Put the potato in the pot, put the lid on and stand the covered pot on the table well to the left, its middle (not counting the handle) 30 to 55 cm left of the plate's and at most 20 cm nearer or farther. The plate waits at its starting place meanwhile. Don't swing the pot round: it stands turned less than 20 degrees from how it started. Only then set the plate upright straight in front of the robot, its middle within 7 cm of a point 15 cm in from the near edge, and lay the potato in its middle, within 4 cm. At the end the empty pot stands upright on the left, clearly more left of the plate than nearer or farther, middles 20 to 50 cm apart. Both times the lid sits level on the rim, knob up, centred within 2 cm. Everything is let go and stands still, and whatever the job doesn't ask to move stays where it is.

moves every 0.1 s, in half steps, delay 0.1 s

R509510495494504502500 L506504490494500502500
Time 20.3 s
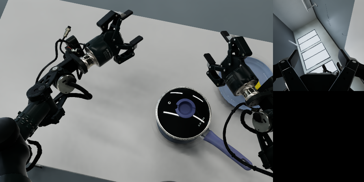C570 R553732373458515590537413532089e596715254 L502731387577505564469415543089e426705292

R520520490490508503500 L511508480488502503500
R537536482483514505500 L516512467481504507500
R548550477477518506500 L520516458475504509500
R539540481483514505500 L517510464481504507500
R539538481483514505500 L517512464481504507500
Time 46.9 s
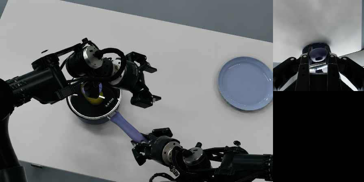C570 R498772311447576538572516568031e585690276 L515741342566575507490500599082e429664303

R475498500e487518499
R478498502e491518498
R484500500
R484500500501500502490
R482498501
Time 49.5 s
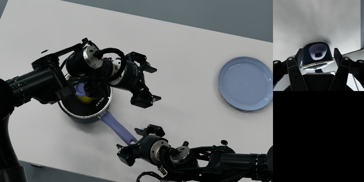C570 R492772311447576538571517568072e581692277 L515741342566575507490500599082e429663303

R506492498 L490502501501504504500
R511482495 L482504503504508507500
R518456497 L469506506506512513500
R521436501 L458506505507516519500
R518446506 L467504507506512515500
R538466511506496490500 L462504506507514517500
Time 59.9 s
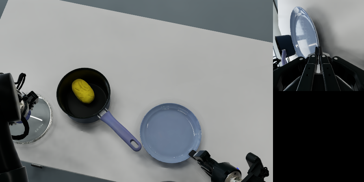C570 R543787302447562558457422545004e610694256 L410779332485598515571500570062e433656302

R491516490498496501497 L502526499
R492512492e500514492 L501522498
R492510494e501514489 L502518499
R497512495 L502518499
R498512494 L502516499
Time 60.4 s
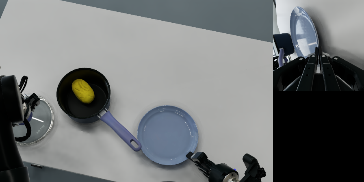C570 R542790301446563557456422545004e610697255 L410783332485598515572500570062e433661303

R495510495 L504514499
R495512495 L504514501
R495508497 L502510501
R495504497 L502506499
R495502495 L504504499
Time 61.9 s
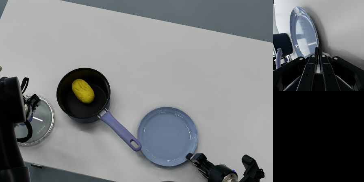C570 R541791301446563556456422545006e609698255 L410786332485598515572500570063e433663304

R496488507502500499522 L503502497500500500518
R496488509502500499515
R503492503500500500509 L500488500
R510494499 L500476500
R520488489 L504452501
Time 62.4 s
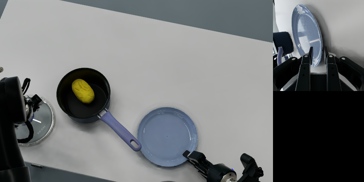C570 R540790301445563555456422545028e610696255 L411784332485598515572500570082e433660303

R526480481 L510434499
R527480485 L512438505
R529460484 L534434518508500498500
R531436477e542448462 L559424526512500497500
R531434484e539446461 L569442533512500497500
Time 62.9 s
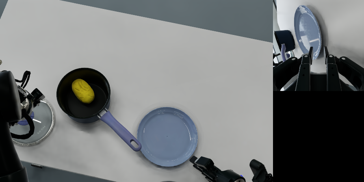C570 R545781294444563554455422544028e615690251 L418768333486597518571497570082e436648300

R527442493 L569468535510502497500
R519446495 L566480530508502498500
R512466499 L540486518
R509480502 L540496518506502500500
R508482500 L554504525508500500500
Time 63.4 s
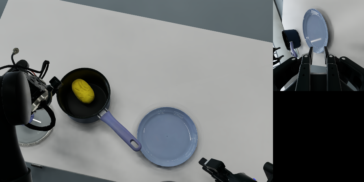C570 R549771292445563555456422545028e621680245 L432763340487596525571491570082e442643299

R510480499 L569508527508500498500e521514509
R508486500 L544506517e510510506
R504494501 L540506516504500499492
R502498501 L542508520506500498492
R503498503 L546508519504502499495
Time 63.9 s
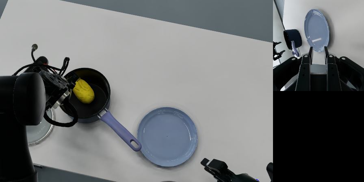C570 R549768291445563555456422545028e622678243 L446765346489595530571486569075e447645300

R503498503 L535506514504500501500
R503498503 L528504511
R502498501 L519504507
L515504509502502499500
L514504507
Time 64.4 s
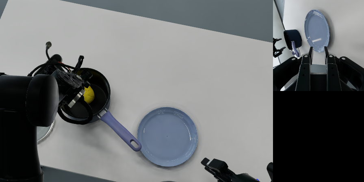C570 R550768291445563556456422544028e622678243 L453766348489594532571484569075e451648301

L514502505
L512502505502500499500
L512502505
L512502507
L507500504
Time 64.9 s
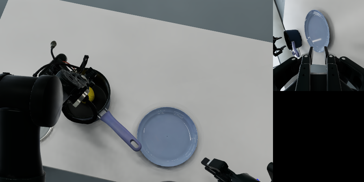C570 R550768292445563556456422544028e622678243 L456766350490594534571483568075e452649302

hold
hold
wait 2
L501510502
L499518504502498499500
L496534509
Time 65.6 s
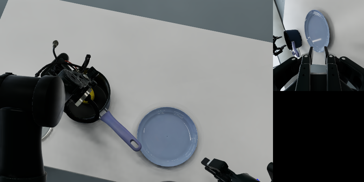C570 R550768292445563556456422544028e622678243 L456768351490593534571483568075e453652302

L495546512
L496550509
L496550509
L497550511
L497552511498498501500e486556508
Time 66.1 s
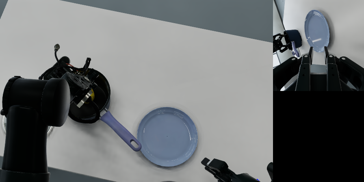C570 R550768292445563556456422544028e622678243 L455780354490593534570482569075e453662305

L496548509e485552506
L492542508
L495530505
L499520502
L498510501500500500460
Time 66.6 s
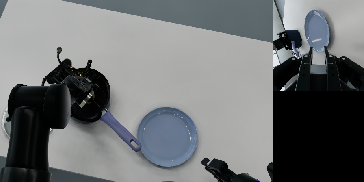C570 R550768292445563556456422544028e622678243 L455788356489594534570483570075e452672306

L500504500500500500460
L500500500500500500460
L500500500500500500460
L500500500500500500460
L500500500500500500460
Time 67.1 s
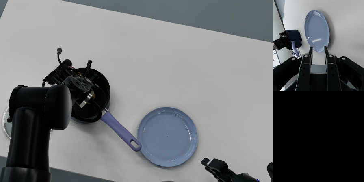C570 R550768292445563556456422544028e622678243 L455789356489594534570483570055e452672306

L499492498
L501482496
L504446491e479446499
L506414484e474416495
L509394481
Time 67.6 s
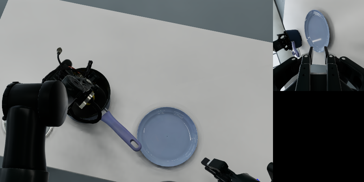C570 R550768292445563556456422544028e622678243 L456780352489594533570484570055e450664305

L511386478
L508406483
L506428490
L501464496
L501486504
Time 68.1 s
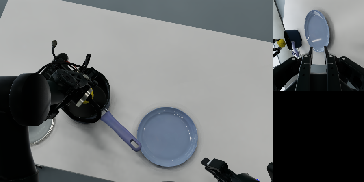C570 R550768292445563556456422544028e622678243 L458761348490594533570483569055e447646301

hold
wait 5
L511498495502506499490
L522498490502512499490
L546496479499522498490
L565494472499530498490
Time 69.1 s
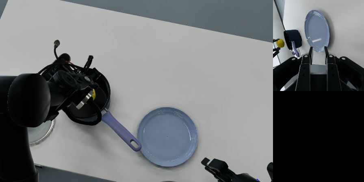C570 R550768292445563556456422544028e622678243 L462760346493593535575482564055e448644300

L550494478499522498490
L548494479498522499490
L561494473498528499490
L555496475499524498490
L553496475499524498490
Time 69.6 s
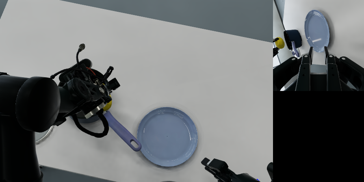C570 R550768292445563556456422544028e622678243 L476758340502594535587482546055e453641298

L561494471499530496490
L553494475499524496490
L552500476499524498490
L563504471499530498490e511508503
L551506474498524499490e503510505
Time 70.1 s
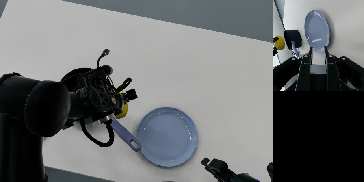C570 R550768292445563556456422544028e622678243 L490757334512594533595480523055e457641297

L543520476498522499490
L553530474498528499490
L547528473498524499490
L545530476498524499490e507532513
L552536472497528497490e507542517
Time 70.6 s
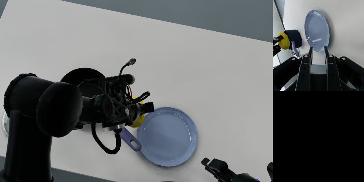C570 R550768292445563556456422544028e622678243 L502762329520594529598479502055e461646299

L540534473497520497490
L542534472498522499490
L554536471498530499490
L545532474498524499490e503542512
L543532474498522499490e495548514
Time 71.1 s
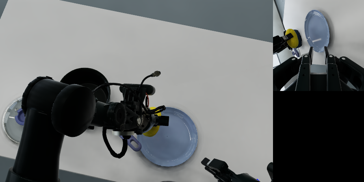C570 R550768292445563556456422544028e622678243 L514770323527594523595477480055e465655301

L549538473497526497490
L543532474497522497490
L532536479498516499490
L523540486499514498490e496554507
L520540482498512499490e486556510
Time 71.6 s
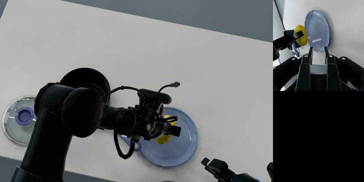C570 R550768292445563556456422544028e622678243 L523778319533593517590475463055e467664302

L513530486496506499490
L506524492
L504524493
L500524494e481536505
L500520494e475538507
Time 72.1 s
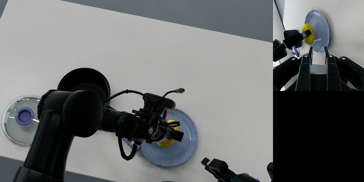C570 R550768292445563556456422544028e622678243 L525784318533593515588475460055e466673303

L498518494
L499516496
L501514496
L502514493e485526500
L500510494e484522502
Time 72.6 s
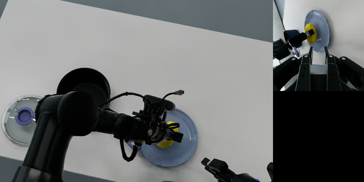C570 R550768292445563556456422544028e622678243 L526788318533593515588475460055e463678303

L498506494
hold
hold
hold
L499502498500500500522
L499500498500500500522
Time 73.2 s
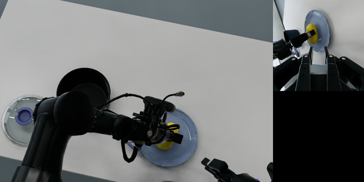C570 R550768292445563556456422544028e622678243 L525788317533593515588474461057e462680303

L500500500500500500518
hold
hold
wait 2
L499490498
L499478498
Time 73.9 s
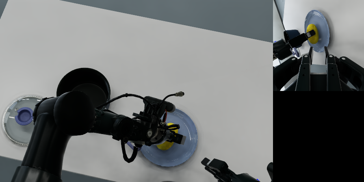C570 R550768292445563556456422544028e622678243 L525788317533593514588474461075e460678304

L491450505
L479430508e462448512
L450426515503500503500e441438512
L426430516503502505500
L410432518505502505505
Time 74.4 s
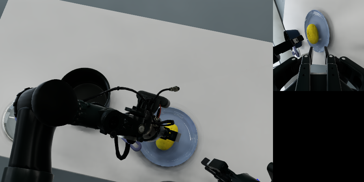C570 R550768292445563556456422544028e622678243 L516773317532594514588476460075e451667305

L404436519505500505505
L413450517505500505505
L427464515505500505500e454450483
L433470512e460456482
L431480512503500503500
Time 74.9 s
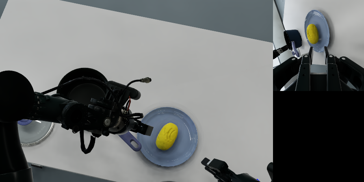C570 R550768292445563556456422544028e622678243 L495762320528594517589481458081e436654302

L427490513503500503500
L426494509503500503500
L455496508
L456498506501498504500
L440500508
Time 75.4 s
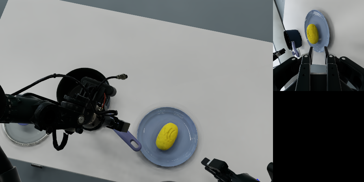C570 R550768292445563556456422544028e622678243 L480761322525595519589485457081e425649298

L426500511503500503500
L452498507
L453502504501498502506
L440508508503500503506
L426510511
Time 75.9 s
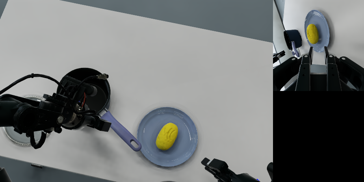C570 R550768292445563556456422544028e622678243 L465761324523595521589489456086e417648294

L453506504
L452510505501500504500
L439514506
L425516507501498504500e463512477
L452510505e473510484
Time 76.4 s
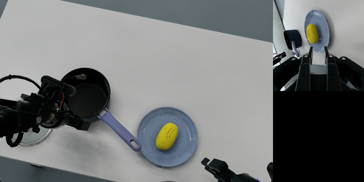C570 R550768292445563556456422544028e622678243 L450764326520595522589492454086e411649290

L453510504501498502500
L441514505503502503500
L423518508
L453510504
L452510505501498504500
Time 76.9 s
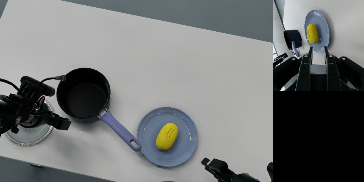C570 R550768292445563556456422544028e622678243 L437767328519595524589494454086e405651286

L439514504
L425518505501498504500
L452512505
L457510503501500504500
L453510504
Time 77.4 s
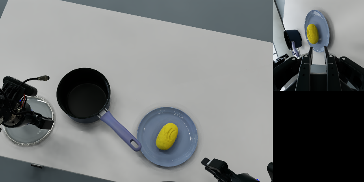C570 R550768292445563556456422544028e622678243 L424770329517595525588497453086e403653284

L451510503501498504500
L461508502
L469508502
L477506500502500501500
L481504499
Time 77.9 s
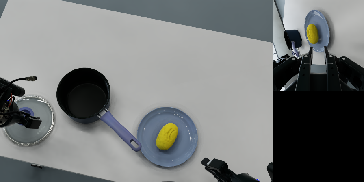C570 R550768292445563556456422544028e622678243 L415772330515595527589499453086e401654284

L483504498
L484504500
L484504500
L484504500
L485504500
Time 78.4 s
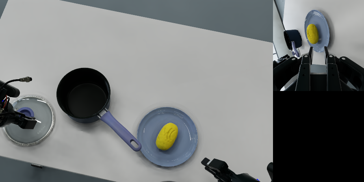C570 R550768292445563556456422544028e622678243 L411773330515595527589500454086e401655283

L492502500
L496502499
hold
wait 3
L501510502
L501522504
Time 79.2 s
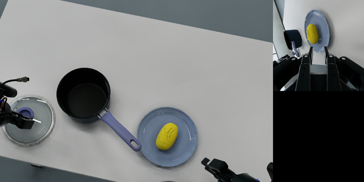C570 R550768292445563556456422544028e622678243 L410774331514595527589500454086e401657284

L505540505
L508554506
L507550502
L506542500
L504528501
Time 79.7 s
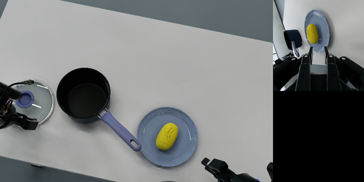C570 R550768292445563556456422544028e622678243 L411784332514595527589500454086e404664289

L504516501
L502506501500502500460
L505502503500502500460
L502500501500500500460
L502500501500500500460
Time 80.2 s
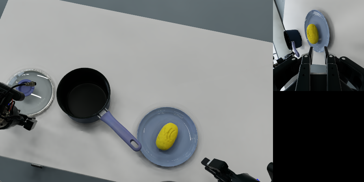C570 R550768292445563556456422544028e622678243 L411786332514595527588500453043e405667290

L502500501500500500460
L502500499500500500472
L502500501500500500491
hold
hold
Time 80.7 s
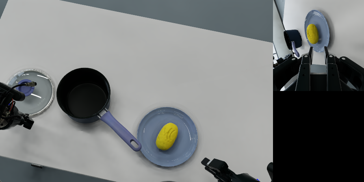C570 R550768292445563556456422544028e622678243 L411786332514595526588500453000e405666290

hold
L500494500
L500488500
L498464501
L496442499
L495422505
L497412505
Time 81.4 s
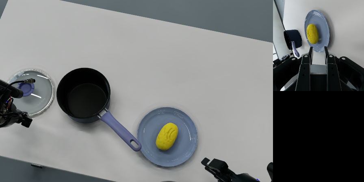C570 R550768292445563556456422544028e622678243 L411776332514596525588500453000e403659287

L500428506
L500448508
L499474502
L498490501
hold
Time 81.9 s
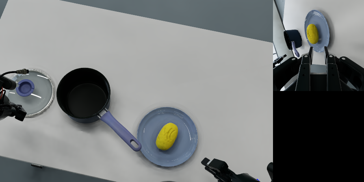C570 R550768292445563556456422544028e622678243 L411765333514595527588500453000e400651280

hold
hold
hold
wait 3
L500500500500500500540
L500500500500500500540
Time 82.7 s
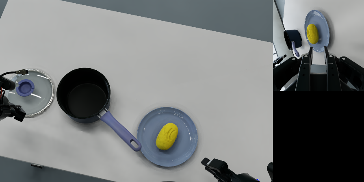C570 R550768292445563556456422544028e622678243 L411765332514595527588500453010e400651280

L500500500500500500540
L500500500500500500540
L500500500500500500540
L500500500500500500532
L500500500500500500516
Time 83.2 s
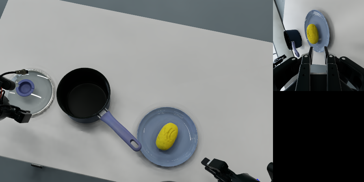C570 R550768292445563556456422544028e622678243 L411765332514595527588500453083e400651280

L500500500500500500505
hold
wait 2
L499510511502498499500
L498518523502496499500
L498532538502494499500
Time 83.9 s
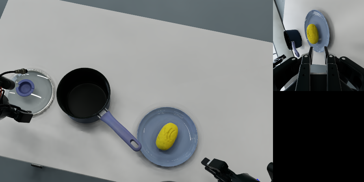C570 R550768292445563556456422544028e622678243 L411766335514595528589500455088e401653282

L497542550504492499500
L498532530
L499534529502496499500
L498540548505492497500
L500532533
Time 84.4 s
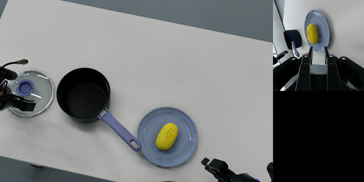C570 R550768292445563556456422544028e622678243 L410775347514593533592500461088e406662290

L498536530502494499500
L496542549504490499500
L501532529
L504530515500498500500
L502534522501498498500
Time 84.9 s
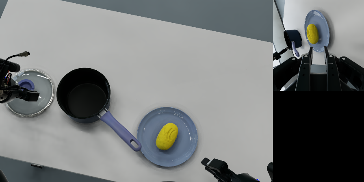C570 R550768292445563556456422544028e622678243 L408782355512593536594501466088e410672294

L504530514
L502524501
L504512501500500500460
L504506499500500500460
L504502499500498500460
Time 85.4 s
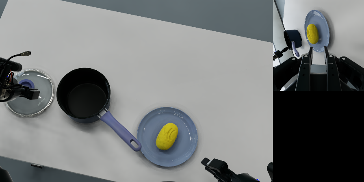C570 R550768292445563556456422544028e622678243 L409786357513593536594500466060e412678295

L502502501500500500460
L502502501500500500460
L502502501500500500460
L502496499
L502490499
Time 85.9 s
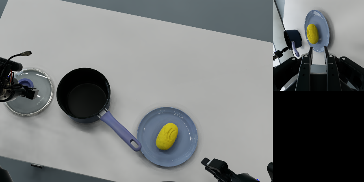C570 R550768292445563556456422544028e622678243 L409786357512593536594500467060e412676295

L500464500
L495438505
L494416510
L496406509
L499422511
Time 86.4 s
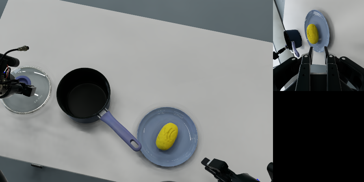C570 R550768292445563556456422544028e622678243 L409772355512593534594500466060e409667293

L499444511
L497472505e486486485
L497488505e489498490
L499496502
hold
